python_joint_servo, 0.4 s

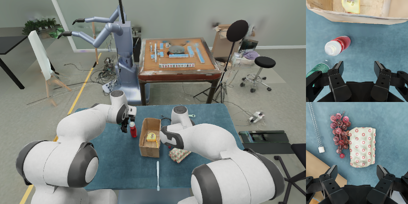R joints 11 -13 0 -153 -3 140 21, 402 -178 165, 1 -4 -100, -79 -62 2, 78. L joints 12 -5 -22 -137 -1 134 36, 486 169 208, 3 1 -100, -100 -1 -3, 60. Camera -117 -55 1086, 69 4 -72, 2 -100 -3
right.servo_j([0.191, -0.222, 0.002, -2.670, -0.061, 2.450, 0.358])
right.gripper.move(0.078)
left.servo_j([0.211, -0.086, -0.381, -2.382, -0.022, 2.331, 0.627])
left.gripper.move(0.060)

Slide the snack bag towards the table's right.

right.servo_j([0.192, -0.114, -0.037, -2.728, -0.003, 2.612, 0.258])
left.servo_j([0.207, 0.100, -0.395, -2.182, 0.050, 2.272, 0.521])
